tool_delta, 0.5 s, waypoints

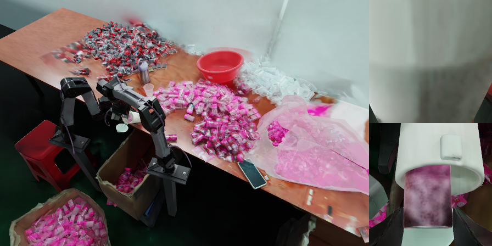R -329 968 836, 9 93 37, 96 1 -26, 37. L -291 1090 921, 95 7 -30, -27 65 -71, 63. Camera 1155, 0 78 63, 100 0 0

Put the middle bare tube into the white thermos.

R510510516498502499494 L500500500500500500459
